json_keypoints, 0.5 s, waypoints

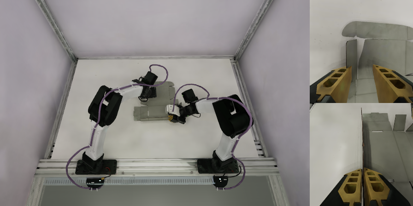R 265 -78 20, -2 70 -72, 100 3 -1, 1. L 431 44 27, 43 -12 -90, 2 -99 14, 43. Camera -157 11 955, 49 0 -87, -1 -100 0
{"right": {"points": [267.9, -161.7, 106.4, 254.3, -78.4, 20.4, 275.8, -77.8, 20.3]}, "left": {"points": [379.9, 58.1, 134.1, 431.7, 12.6, 31.0, 430.3, 75.2, 22.0]}}

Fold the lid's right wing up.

{"right": {"points": [267.9, -162.5, 106.5, 254.2, -79.1, 20.7, 274.2, -78.6, 20.3]}, "left": {"points": [378.4, 48.8, 126.8, 430.8, 25.5, 18.4, 429.4, 75.4, 18.5]}}
